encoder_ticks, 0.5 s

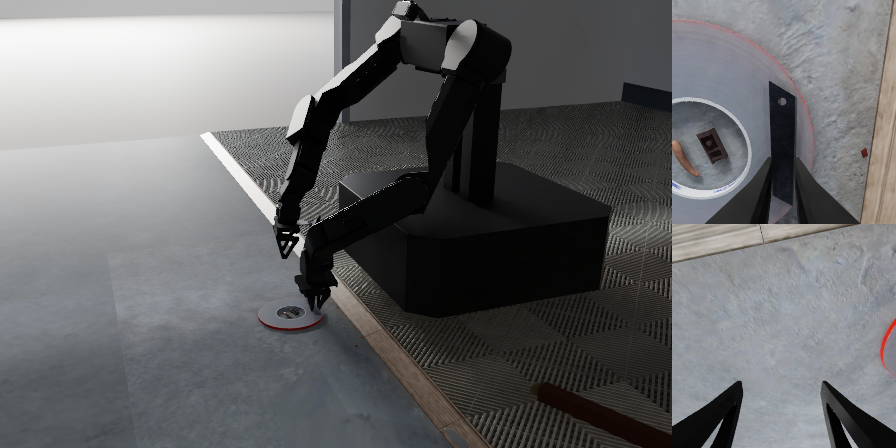R joints -42 26 90 -73 77 53 -24, 386 -176 95, 13 -2 -99, 17 99 0, 61. L joints 27 -1 -33 37 -33 -55 -21, 366 53 20, -3 -22 -98, -100 0 3, 17. Camera 900 1687 883, -32 -88 -34, -94 34 0
1572,2344,3075,1214,2922,2651,1777,61,2351,2041,1676,2465,1669,1418,1807,17

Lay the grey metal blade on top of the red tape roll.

1572,2344,3075,1214,2922,2651,1777,61,2373,2048,1666,2434,1656,1438,1830,13
